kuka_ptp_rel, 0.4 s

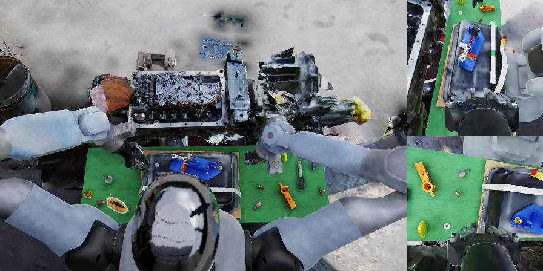R joints -104 -38 55 124 -25 32 -33, 332 -200 610, 3 16 -99, -17 97 16, 17. L joints 88 46 -35 -125 -77 12 38, 281 163 660, -13 -43 -90, -98 -11 19, 24. Camera -28 -38 1726, 38 1 -92, 6 -100 1

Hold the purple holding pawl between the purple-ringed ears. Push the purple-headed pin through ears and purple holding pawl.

R: PTP_REL {A1 0.76, A2 -8.23, A3 -0.68, A4 -1.33, A5 17.85, A6 -10.93, A7 -9.39}
R: GRIP(18.0)
L: PTP_REL {A1 -2.15, A2 -2.67, A3 3.67, A4 -1.48, A5 -0.90, A6 3.51, A7 -1.36}
